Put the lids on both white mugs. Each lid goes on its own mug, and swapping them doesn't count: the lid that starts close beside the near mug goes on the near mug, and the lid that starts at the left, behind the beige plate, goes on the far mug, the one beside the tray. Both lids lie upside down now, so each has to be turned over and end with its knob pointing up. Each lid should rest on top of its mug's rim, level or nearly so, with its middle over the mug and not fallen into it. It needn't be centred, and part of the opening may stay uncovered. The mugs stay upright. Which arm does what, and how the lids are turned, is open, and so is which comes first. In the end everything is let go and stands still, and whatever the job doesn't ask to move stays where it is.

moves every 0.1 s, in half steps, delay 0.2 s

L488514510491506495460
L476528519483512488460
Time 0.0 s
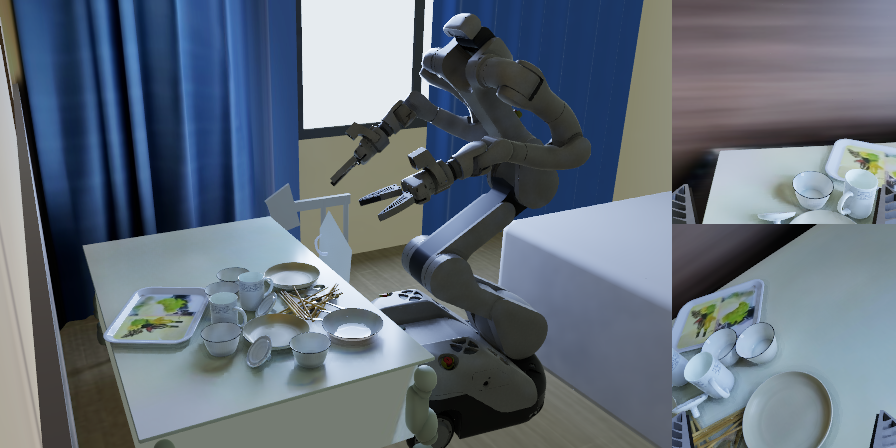C520 R496660784429565473500538592119e631621808 L520641656412534468466499594118e678614706

L457552531471520479460
L443564541463528474460
L435570544457532472461
L431570543455534471485
L428570540455536473500
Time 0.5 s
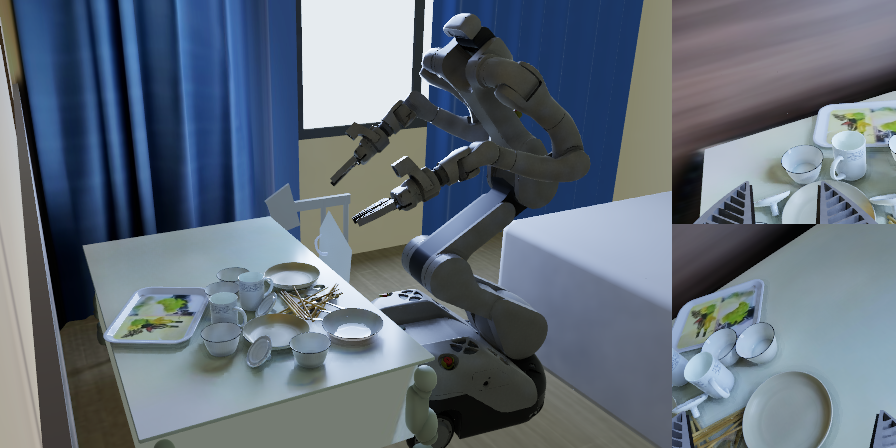C520 R496660784429565473500538592119e631621808 L511654665413543474484524596035e669620690

L427568537455538473500
L428568535452540474500
L424562528451540476500
L422560522453540478500
L417556517454542481500
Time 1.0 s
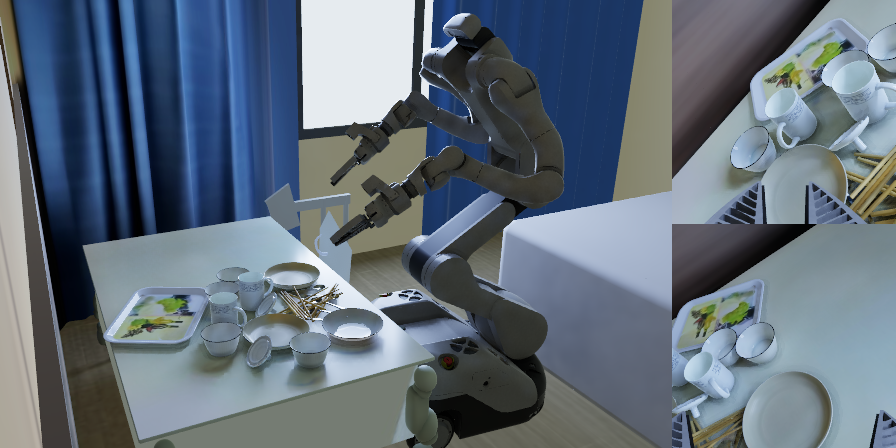C520 R496660784429565473500538592119e631621808 L496676681420558486527557578026e639626662

L417554519456542482500
L412550519457542484500e365468478
L408550518462540488500e382474497
L412558525466538488500
L419558513479524492500
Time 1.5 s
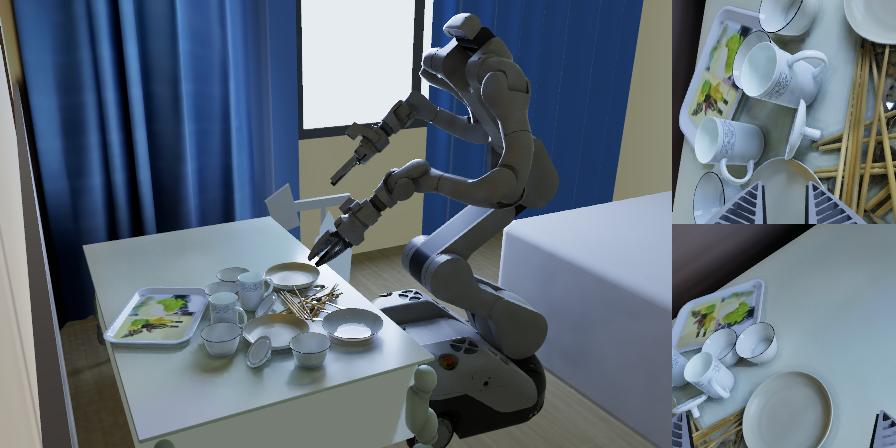C520 R496660784429565473500538592119e631621808 L480696692428569492563569535026e604620650

L423554502490512498500
L450552503
L466542505
L482520504
L492504504
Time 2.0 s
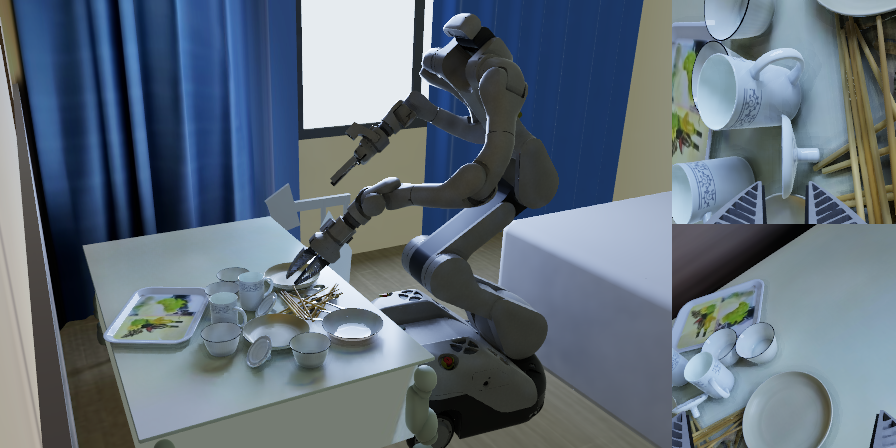C520 R496660784429565473500538592119e631621808 L464713694431572494571569515026e586618656

L497498503
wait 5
L484516496500498500500
L470532493499498502500
Re505494538 L464540493501498503500
Re507490550 L462542494501498503500
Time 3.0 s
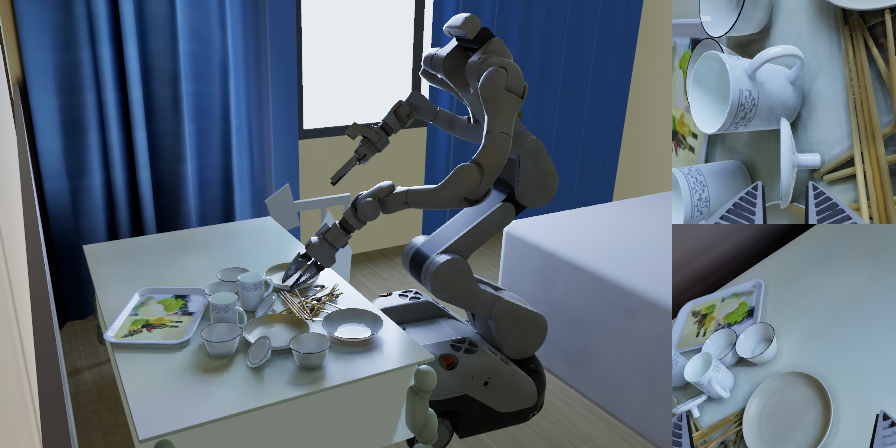C520 R496660784429565473500538592119e631621808 L461716693431572493570569515026e584619659

R502504501 L465536496
L470530500
Re506490543 L473524499
Re506488549 L475522499
L485512501500500500473
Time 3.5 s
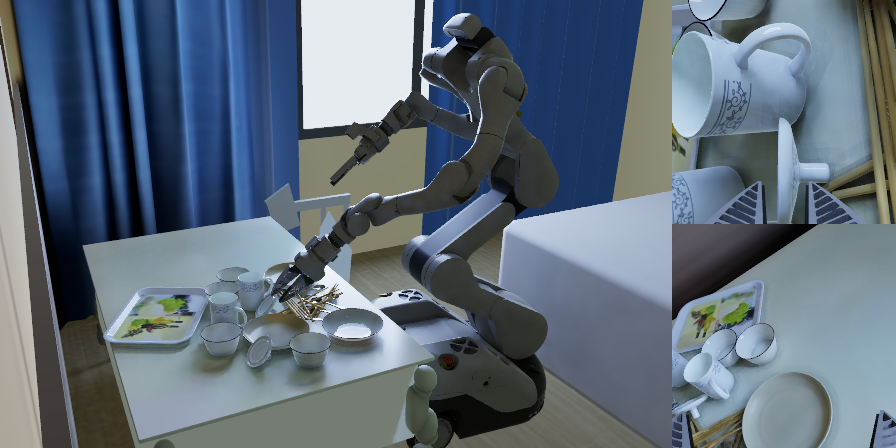C520 R496659783429565473500538592119e632620813 L452726691430571493569570516026e577619666

L495502502500500500473
L499500502500500500489
L499500502500500500489
L499500502500500500489
hold
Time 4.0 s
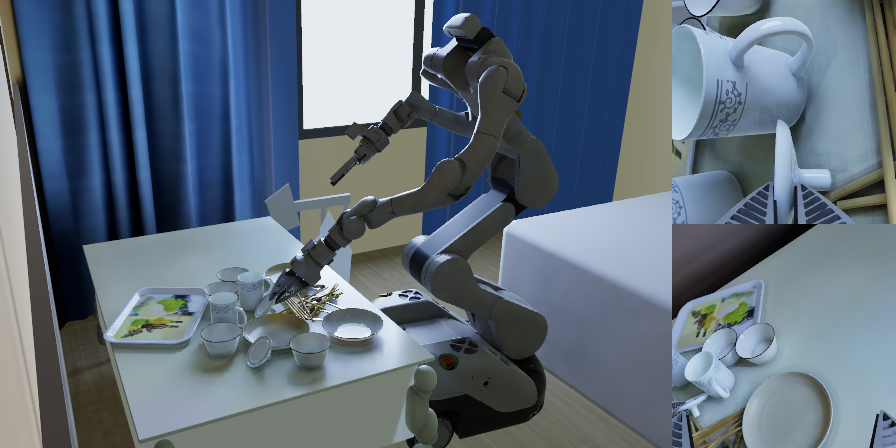C520 R496660784429565473500538593119e632619818 L450727692430571493569570516012e574619669

hold
L514486503
L526472505
L533462502
L535456498
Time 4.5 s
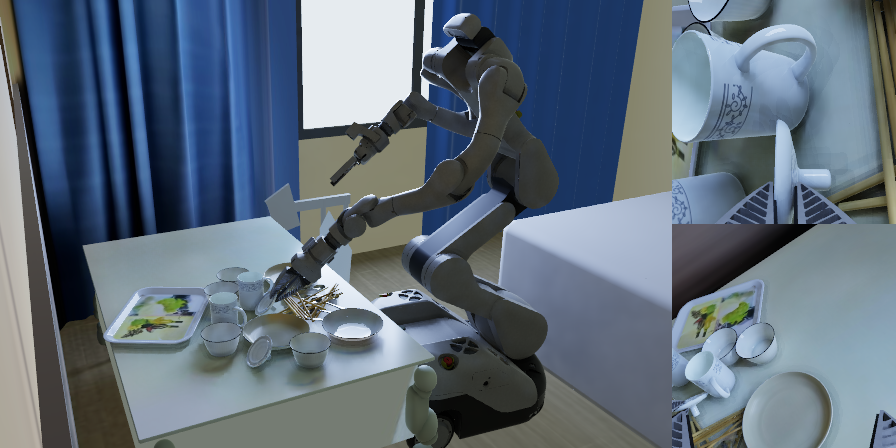C520 R496660784429565473500538592119e632619819 L451725693430571493569570517012e576619667

Re503494516 L522434497500498500490
Re501494520 L512416496502496501490
L515416499528484510490
L523424500553470519490
L549468512564466517490
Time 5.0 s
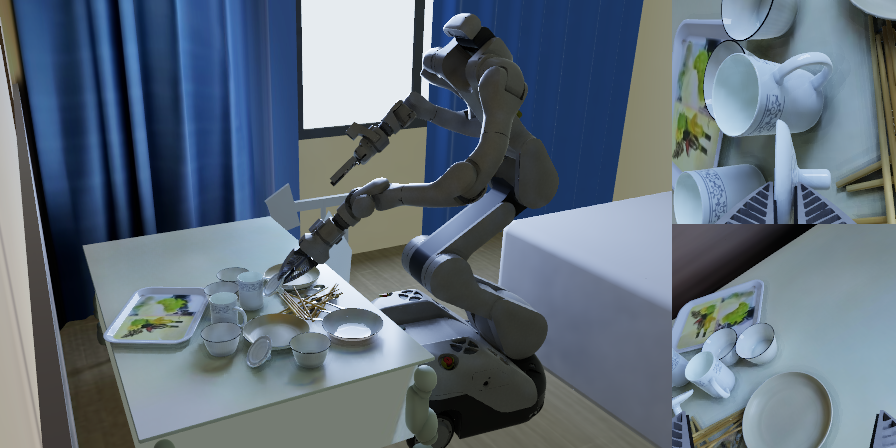C520 R496660784429565473500538592119e632618821 L456708694429570495567570523012e584619659

L555490524570468517490
R495504483501488503460 L556498527576470515490
R491508467504474506460e472504560 L555498531578472514490
R483512447509456510460e442512589 L550496531579476510490e604532548
R477514430512444513461 L549498529581478506490
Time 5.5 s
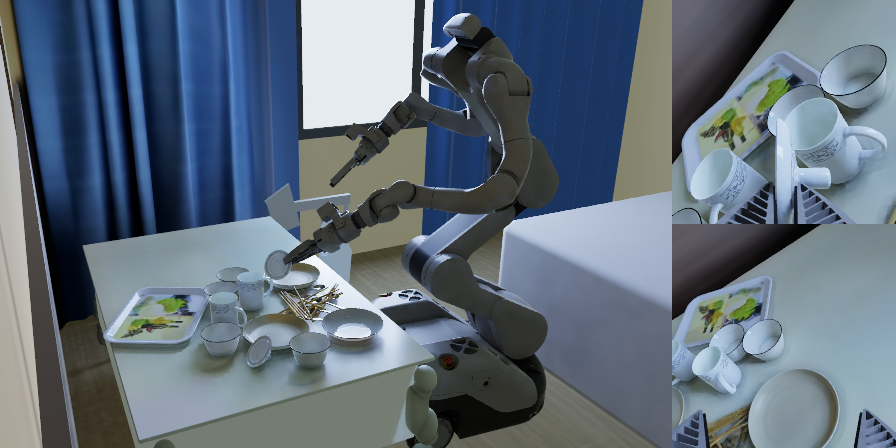C520 R496660781431565468494538592087e630618824 L462695694417554510540547579011e611627659

R474516420513436517470 L548500530582482502490
R471518417512432519493 L545498527583486500490
R470518412510432519500 L541496521584488497490
R466514413510432521500 L539496521583492494490
R463512414506432524500 L537496520583496490490
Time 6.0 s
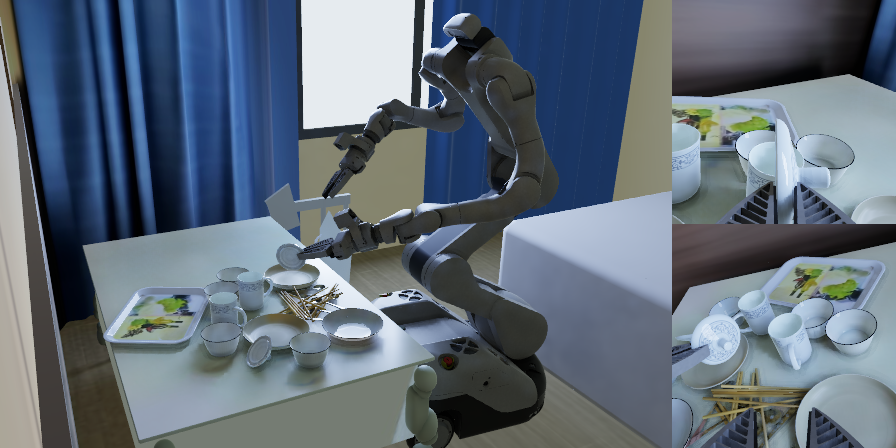C520 R492666760448561440443528578034e607620847 L472691698411536528522480595011e630632669

R460510417504434525500 L536500517583498488490
R456508418502434524500 L536500519583502483490
R447502419501434526500 L534500519582504481490
R438490426498442529500 L530498517580508480490
R432480428494448528500 L530500517580510478490
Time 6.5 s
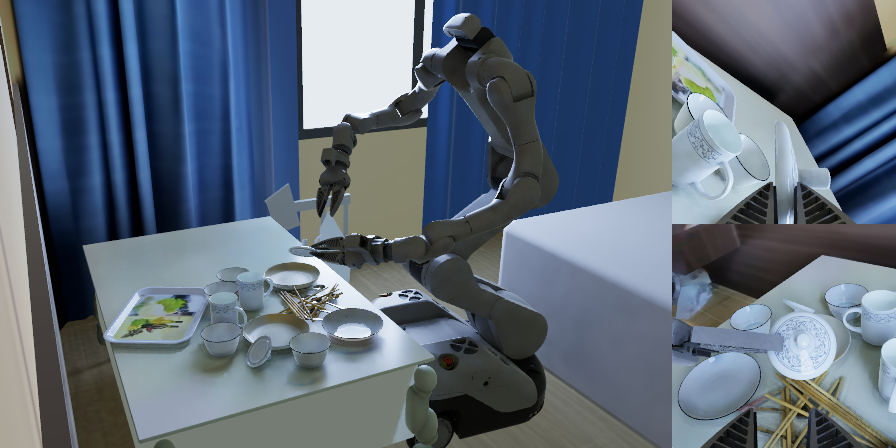C520 R491674736485557419406516529034e571617855 L481689702412516546513417554011e631633672

R447480442495460519500 L522496510564508483490
R451474454495474515500 L515496505547508487490
R471480475497488509500 L508496501525504494490
R483484489498498506500 L501498498507502498490
R492494499
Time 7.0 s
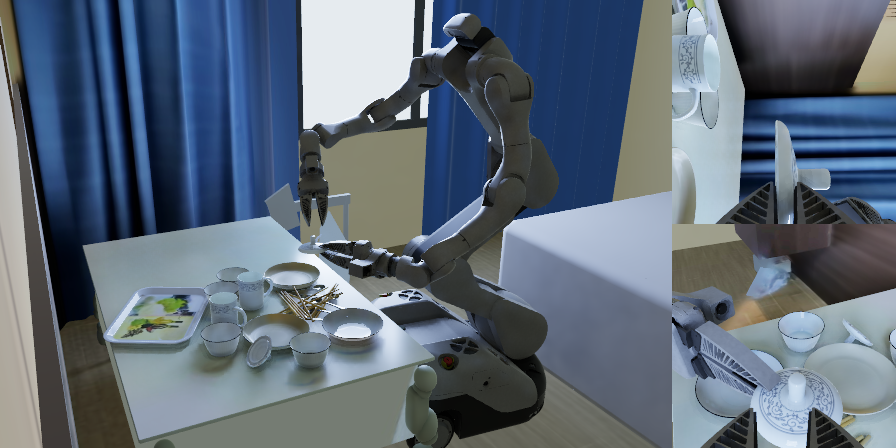C520 R483675723508555417400502492034e547620842 L487689705417500556501400501011e620633668

R494496500
R496496501 L503498503
R496496501 L503498503
R496496499
hold
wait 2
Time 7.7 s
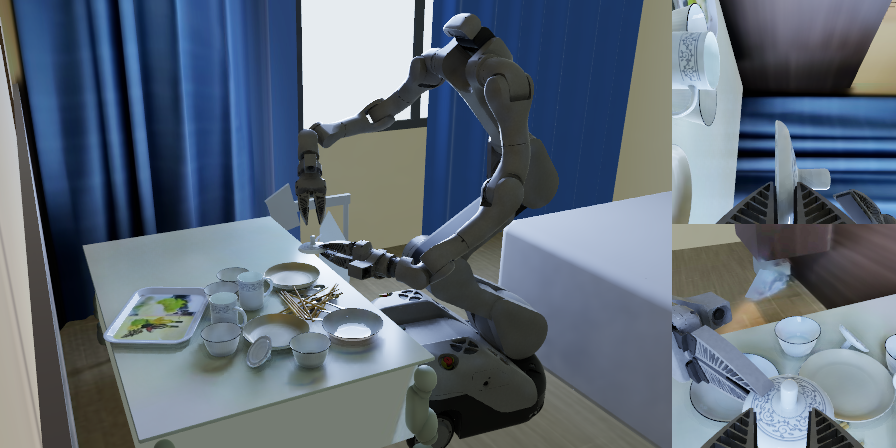C520 R482674722507554416400501492034e545620839 L487689705417499556501400499011e619633667

hold
R497510484
R495522466499500497500
R498532452496500494500
R496532445495500496500
R500526453
R501518462
R503518467
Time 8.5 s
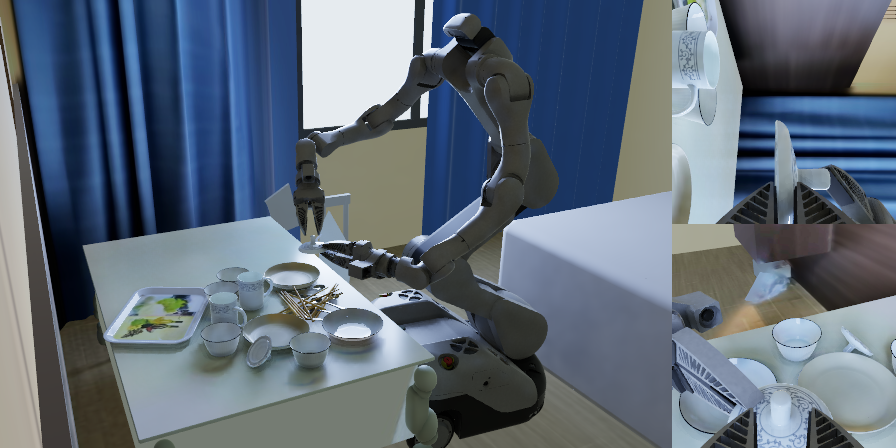C520 R481680713508553416400502491034e544624833 L487689705417499556501400499011e619633667

R505518470
R504512482499498497466
R505506493501498498466
R498504499500502500484
R498504499500502500485
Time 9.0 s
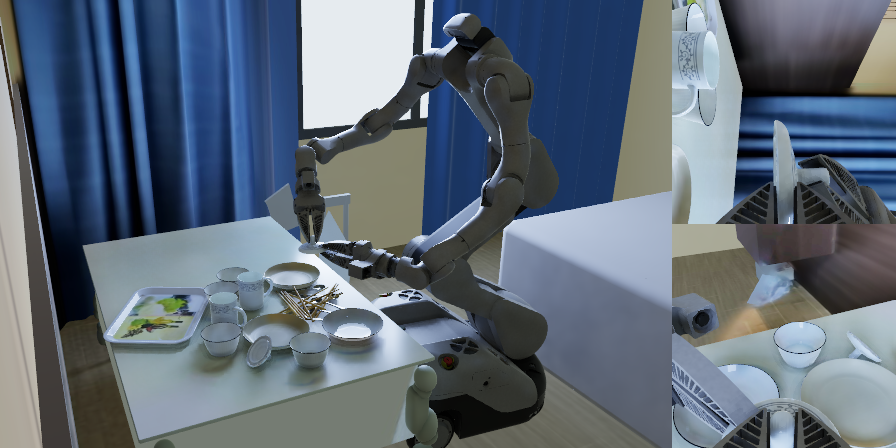C520 R482683707510552415400503490016e543626827 L487689705417499556501400499011e619633667

R497504501500502500485
R497504501
hold
L499500502500500500519
L501500503500500500519
L501502503500500500516
R504504501 L500502500
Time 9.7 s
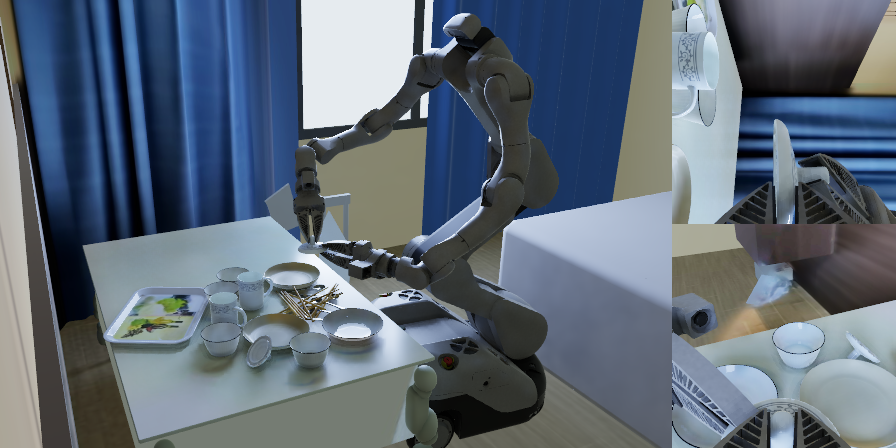C520 R481683707509552415400502491016e543626827 L487688705417499556501400499019e619633667

R502502501
hold
hold
L520502486
L540502472
L537506450473496503500
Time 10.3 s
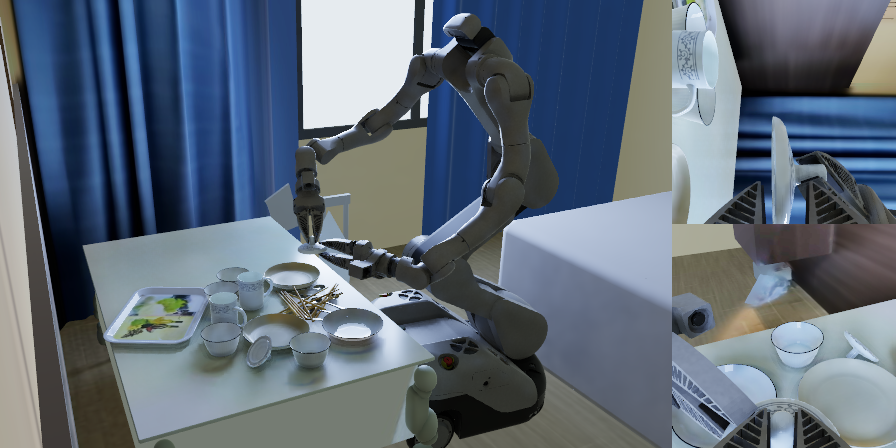C520 R481683707509552415400502491016e543626827 L488688705417499556501400499027e621632667

L523506436448490509500
R479506510501510498490 L504508437429488514500
R460510517502520501490 L487512442420488515500
R436520530502532501490 L476506438418488515500
R419528541502542501490 L475502440416488514500
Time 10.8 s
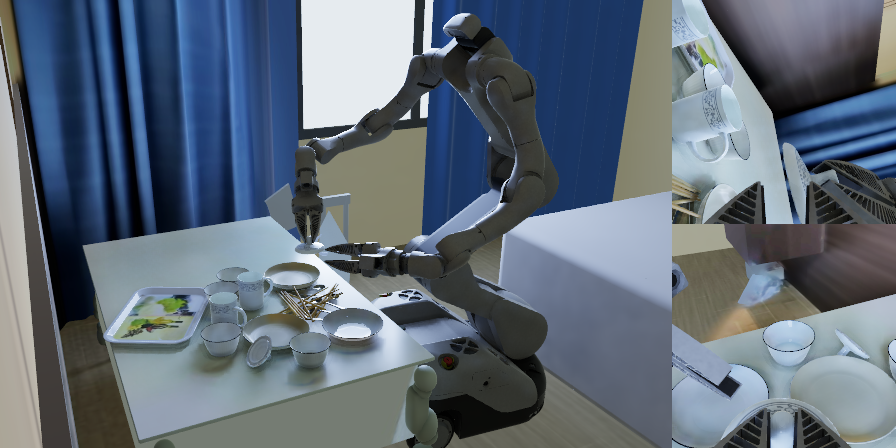C520 R477684708504553415400502496016e544626827 L491690691413513548507408538027e634631667

R413542545503544499490 L473502439416494510500
R418550543501544498490 L473502439416496508500
R419556541501542498490 L471504434416500503500
R428560535501540498490 L470506436416504497500
R446544525501530498490 L465504432415508493500
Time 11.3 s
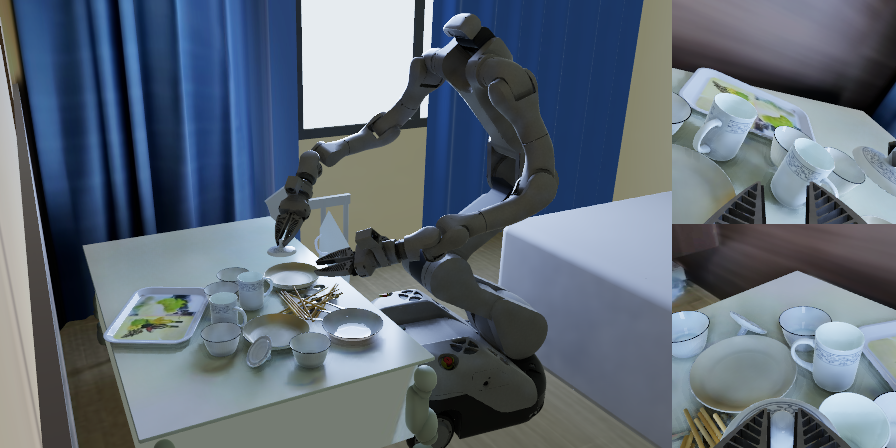C520 R452693720469554422407500537016e551629827 L484694674409536521509468594027e639628666

R464532517501520498490 L465504432417510489500
R482518508500510500490 L465508426419514483500
R495508502 L462510422420516479500
L459508415422520474500
L457506414424524470500
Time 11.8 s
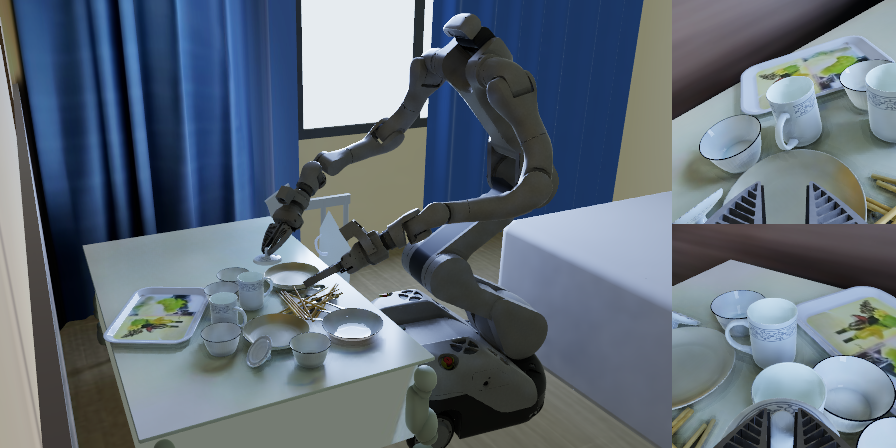C520 R443700724457554428414500551016e554632823 L477699660416553499520532593027e630624656

L456506405425526466500
L453508402428528463500
L446512404440524467500
L440516408448518474500
L449522441471510487500e422490521
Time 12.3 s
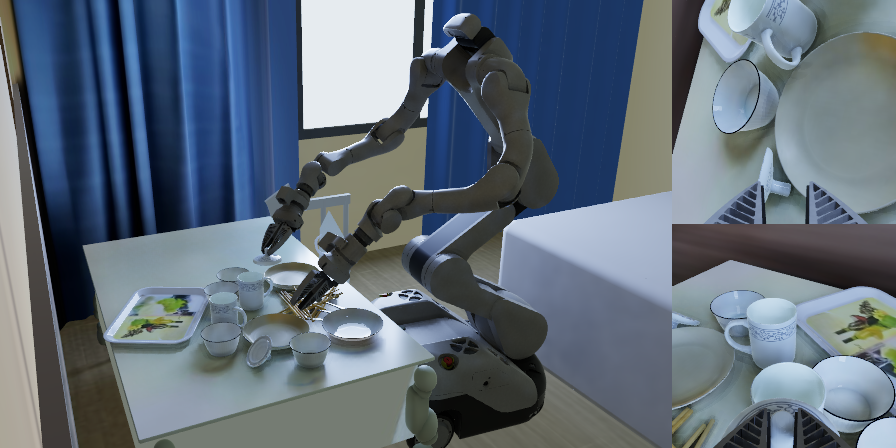C520 R443700724457554428414500552016e554632822 L470709643433571478556568548027e604615645

L456522473492502499500
L482520498
L494506504
L497498503
hold
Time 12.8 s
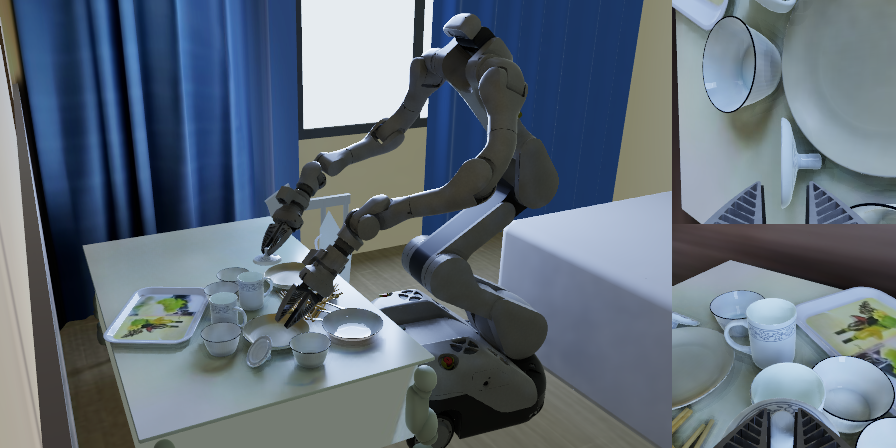C520 R443700724457554428414500552016e554632822 L462715633438572469564570532027e588613648

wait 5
R489502483 L489516496
R477504468 L477530487
R461500443 L473540486
R451498429499500502490 L469540486
R453496430 L472534490
R457498437499502502490 L474526490
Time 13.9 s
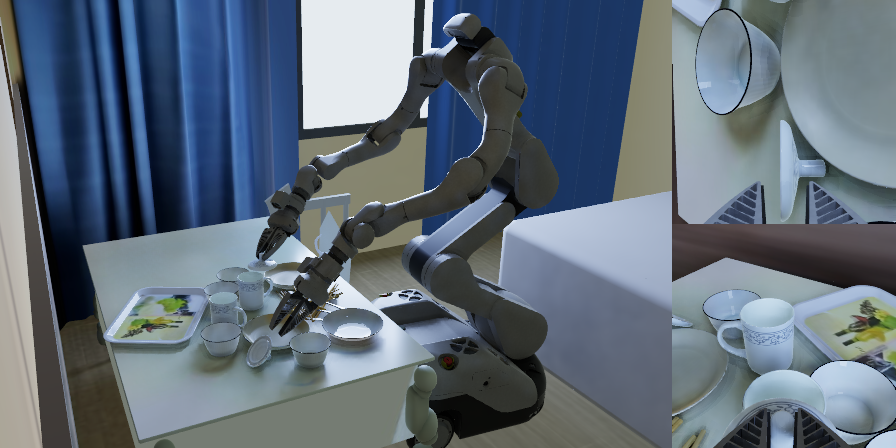C520 R438703717456555429415500552016e550632815 L458721630437571469564570531027e583613652

R472502460 L476524491
R486504476 L477522492
R493512489 L486512497501498503472
R499516491 L493502502501498503472
R502508494 L501502503502500501488
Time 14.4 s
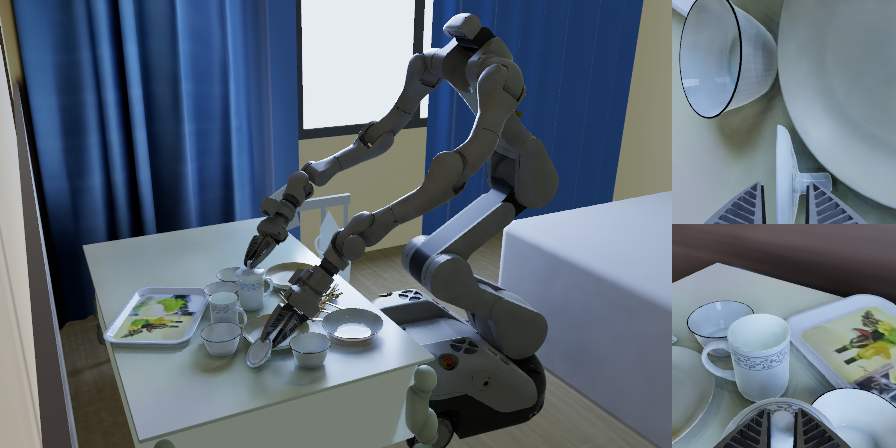C520 R431705708455554429415499553016e543630803 L452727627437571469564570531020e572611659

R502500494 L503502499501500498489
R503500497500498500521 L510486495501498498489
R503500497500498500521 L515466493
R512486509500498500517 L517448489
R518472521 L516440487
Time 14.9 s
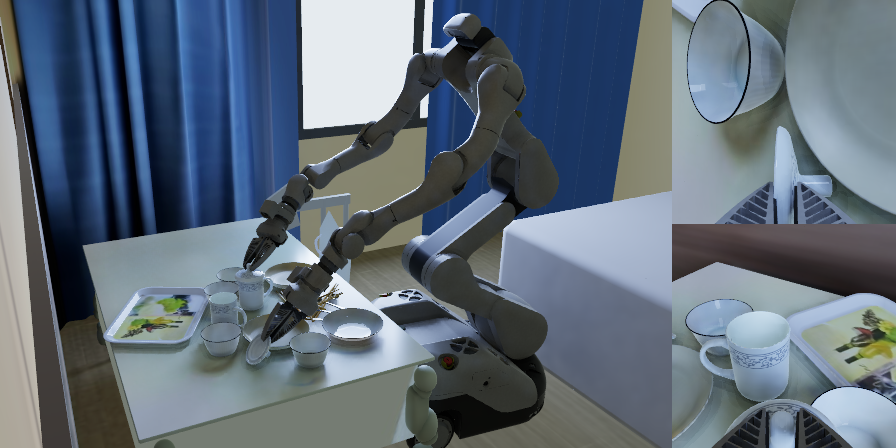C520 R431706707455554429415499553025e543630802 L451725628437571469564570532012e574611658

R531470539496502494493 L519430507511494510490
R542470543491504488493 L523424525527486520490
R566482541475510476495 L539452557545478529490
R584492537460514464500 L547472575557474538490
R598504536454514456500 L559494590566476535490
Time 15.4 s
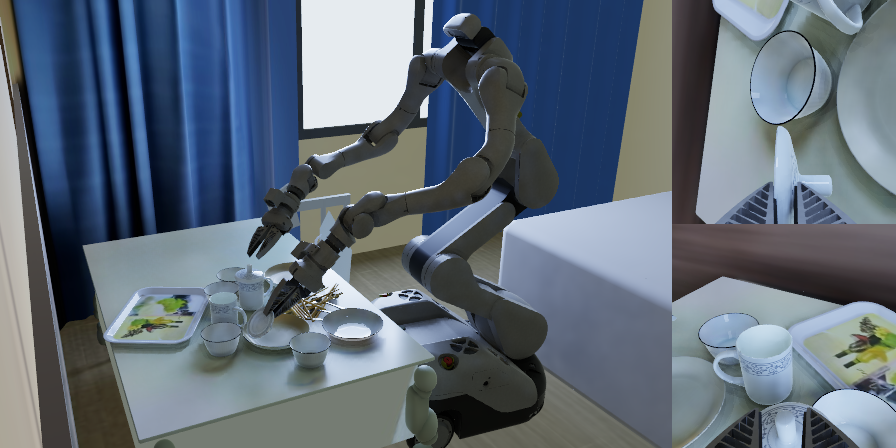C520 R436697713456550426417507555027e549632812 L453705632431567474552572547012e590613648

R599502532453514453500 L556498597569478532490
R600502528452510451500 L550494597573482529490
R600502528453508449500 L549494599575484527490
R595502532456506446500 L546492591577486524490e580538561
R596502529456502446500 L544492590580490519490
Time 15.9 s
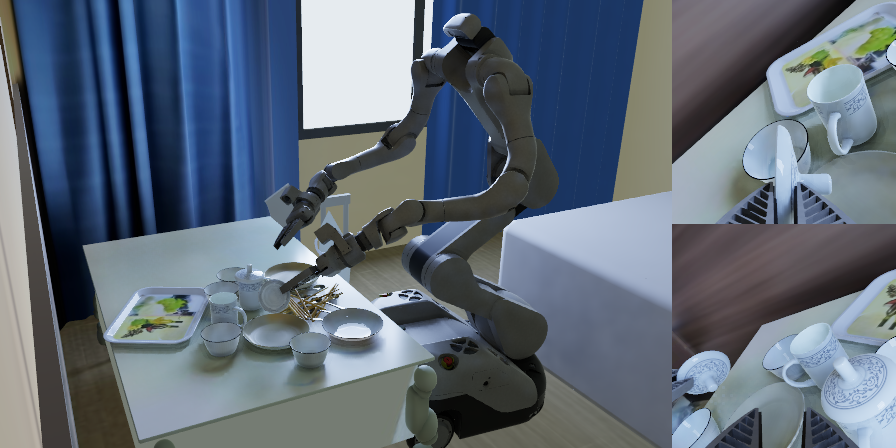C520 R457692722462531413436559549027e564636819 L463697651415552494518539590011e617624654

R592498529457500444500 L542492590583494513490
R587496530457498442500 L541492585581496511490
R581494529462496446500 L539492580581500506490
R573494529465494449500 L538492578582502502490
R554494522473496463500 L535494574580506495490
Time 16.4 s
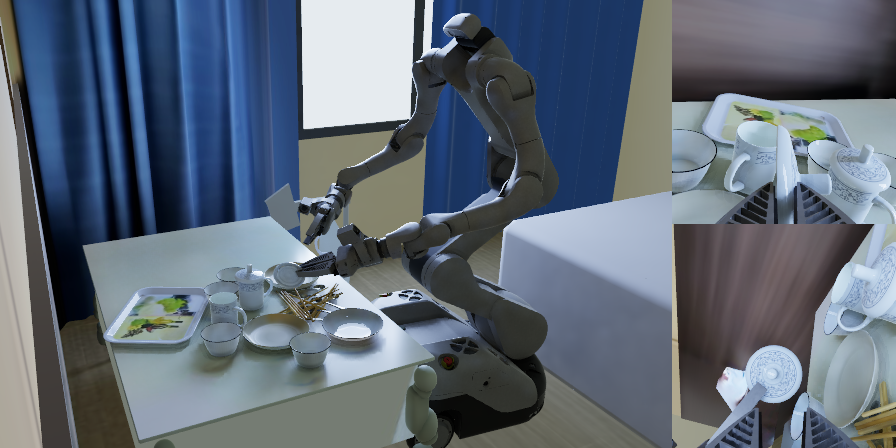C520 R479690729472511405476595518027e571636821 L472692672408533519509469595011e631631666

R536494513482498474500 L536496577582508492490
R518494504490498488500 L533492574581512487490
R506496500495498496500 L531492573580514485490
R498496499 L527490565574516484490e457504495
L526490563572516484490
